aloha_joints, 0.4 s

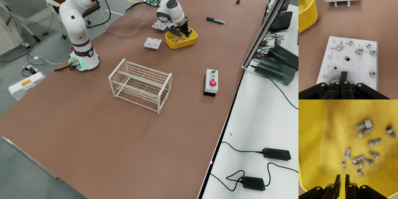R joints 57 47 -6 -95 57 169 109, 509 76 54, 25 48 -84, -94 33 -9, 13. L joints -51 6 -8 -153 -122 165 144, 241 173 50, 7 -53 -85, -99 -14 0, 0. Camera 861 -1133 869, -30 51 -81, 87 50 -1
[-0.891, 0.108, -0.134, -2.663, -2.129, 2.879, 2.521, 0.00, 0.991, 0.812, -0.106, -1.653, 0.988, 2.952, 1.898, 0.15]

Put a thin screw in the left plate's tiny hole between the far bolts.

[-0.891, 0.108, -0.134, -2.663, -2.129, 2.879, 2.521, 0.00, 0.985, 0.811, -0.101, -1.655, 0.999, 2.959, 1.895, 0.16]
